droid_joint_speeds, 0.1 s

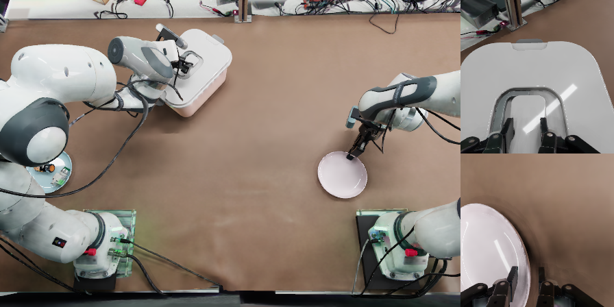R joints 17 10 -6 -152 28 138 -74, 290 -414 22, -40 23 -88, 76 -45 -47, 26. L joints -22 20 -8 -120 -72 177 81, 615 222 167, 48 -39 -79, -65 -76 -1, 33. Camera -46 37 1051, 32 2 -95, 0 -100 -2

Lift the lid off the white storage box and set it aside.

[0.00, 0.00, 0.00, 0.00, 0.00, 0.00, 0.00, 0.69, -0.03, -0.04, 0.05, -0.02, 0.07, -0.03, -0.08, 0.76]
